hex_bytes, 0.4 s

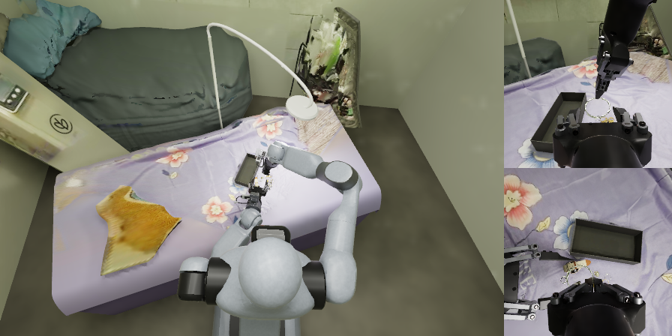R 67 1294 741, -19 96 21, 21 -17 96, 2. L 53 1298 700, 18 37 91, 98 0 -20, 62. Camera 1439, 0 86 51, 100 -1 0

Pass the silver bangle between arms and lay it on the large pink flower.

800800800800800800FFF80F81487D7FF802803507
